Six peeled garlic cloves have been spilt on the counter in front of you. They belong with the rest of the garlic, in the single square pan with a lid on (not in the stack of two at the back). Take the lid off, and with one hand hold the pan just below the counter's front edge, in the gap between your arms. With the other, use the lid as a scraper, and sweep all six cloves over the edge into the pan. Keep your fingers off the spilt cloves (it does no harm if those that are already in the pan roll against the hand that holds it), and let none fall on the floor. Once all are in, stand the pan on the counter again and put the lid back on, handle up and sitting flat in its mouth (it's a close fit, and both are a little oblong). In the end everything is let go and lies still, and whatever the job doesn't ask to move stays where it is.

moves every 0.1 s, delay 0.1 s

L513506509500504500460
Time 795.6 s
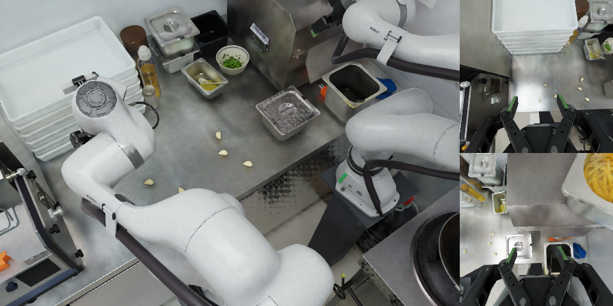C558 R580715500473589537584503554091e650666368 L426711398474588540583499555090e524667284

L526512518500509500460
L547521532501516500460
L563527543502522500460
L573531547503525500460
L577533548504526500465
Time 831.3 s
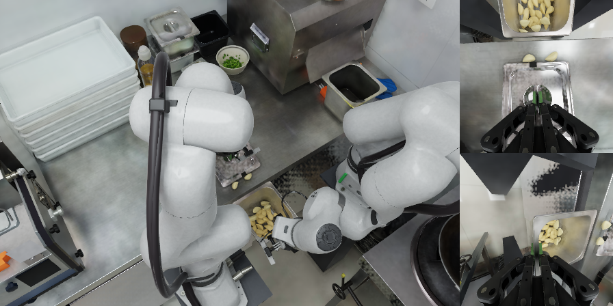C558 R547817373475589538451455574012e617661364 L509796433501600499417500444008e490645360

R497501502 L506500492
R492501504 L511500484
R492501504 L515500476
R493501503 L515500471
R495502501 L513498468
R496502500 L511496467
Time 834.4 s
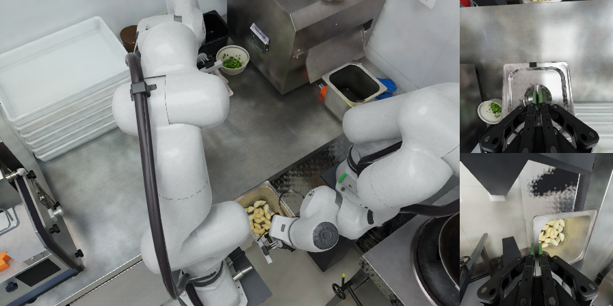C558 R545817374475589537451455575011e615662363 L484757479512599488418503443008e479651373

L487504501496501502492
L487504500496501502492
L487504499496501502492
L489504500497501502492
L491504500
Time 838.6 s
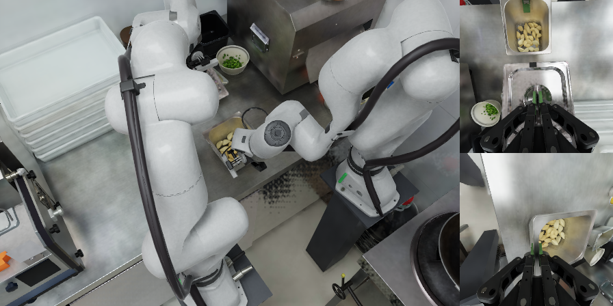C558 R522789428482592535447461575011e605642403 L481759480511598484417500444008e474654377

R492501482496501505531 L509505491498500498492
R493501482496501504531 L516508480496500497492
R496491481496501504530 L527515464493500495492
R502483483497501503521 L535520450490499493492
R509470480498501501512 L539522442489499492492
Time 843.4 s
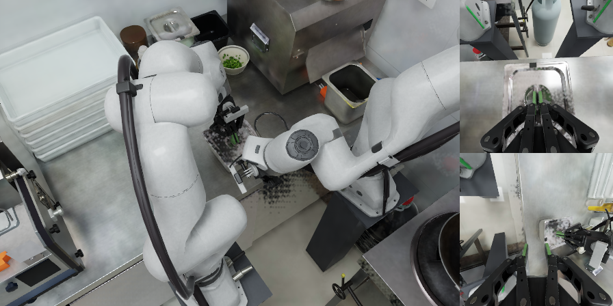C558 R526757399477591535450458576042e646647400 L513784440531585457417502444008e474654376

L501501501497500501492
hold
hold
hold
hold
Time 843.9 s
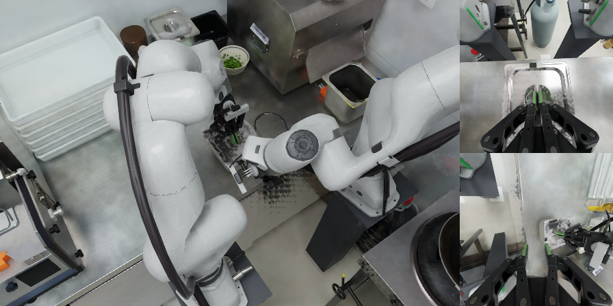C558 R526757399477591535450458576042e646647400 L513784440531584454417500444008e472655377

hold
hold
hold
L500501500501500500514
L500501500501500500513
L500501500501500500512
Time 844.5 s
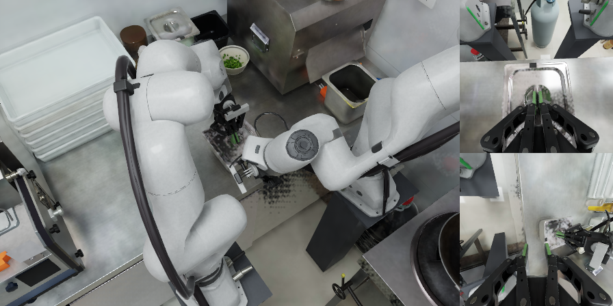C558 R526757399477591535450458576042e646647400 L513784440531583454417500444013e472655378

hold
hold
L499498500
L499498499
L499498499
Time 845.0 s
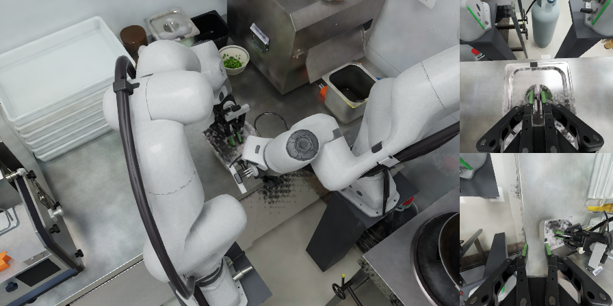C558 R526757399476591535450458576042e646647400 L514785441531583455417500444020e472656378

L499498499
L499498499
L499498498
L499498498
L497486500
L496474502
L493459507
L491446511
L492448512
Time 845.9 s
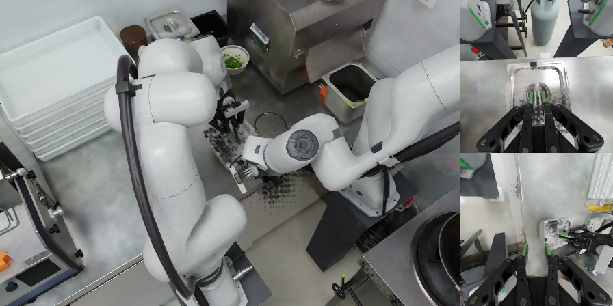C558 R526757399476591535450458576042e646647400 L512779442529585456417500444020e474653375

L493456511498500498500
L497472506497500497500
L500484502497500496500
L502492500497500496500
L503495499497500496500
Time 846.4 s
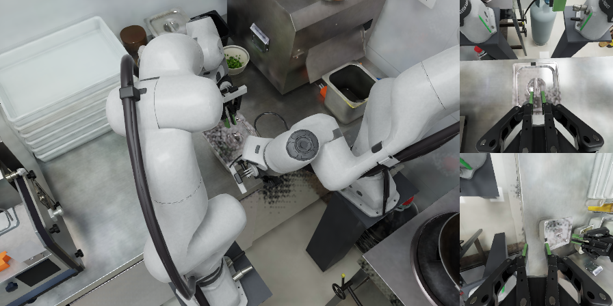C558 R526757399476591535450458576042e646647400 L509768446527586457417498444020e476650371

L503495499497500496500
L503495499497500496500
L502495501497500496500
L501497502498500497500
L501500503
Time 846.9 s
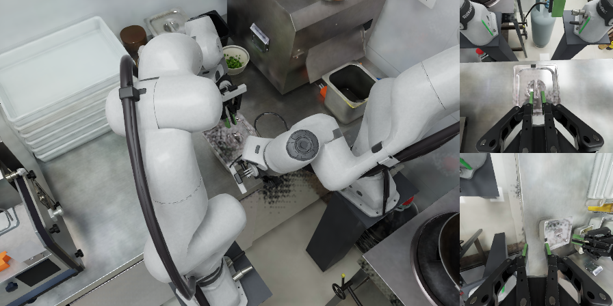C558 R526757399476591535450458576042e646647400 L510766445529585455417499444020e476650371

L502502502
L502502501
L502501500
L500500500
hold
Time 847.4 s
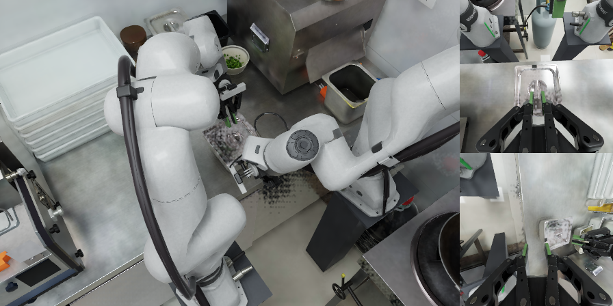C558 R526757399476591535450458576042e646647400 L510766446531583454417500444020e475651372

hold
hold
hold
hold
hold
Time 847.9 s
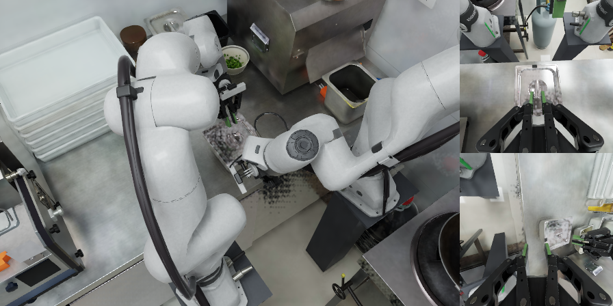C558 R526757399476591535450458576042e646647400 L510766446531583454417500444020e475651372

hold
hold
hold
hold
hold
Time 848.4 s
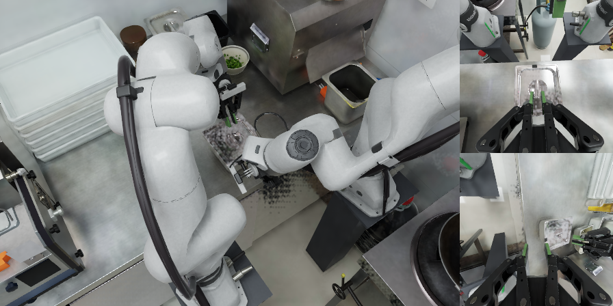C558 R526757399476591535450458576042e646647400 L510766446531583454417500444020e475651372

hold
hold
hold
hold
hold
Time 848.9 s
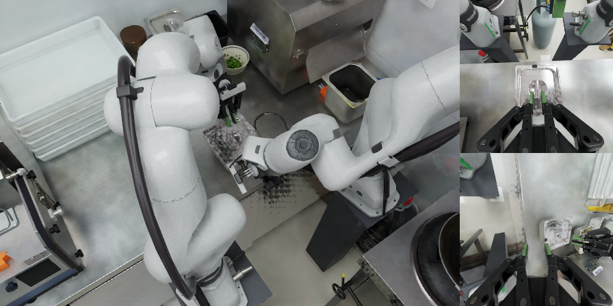C558 R526757399476591535450458576042e646647400 L510766446531583454417500444020e475651372

done
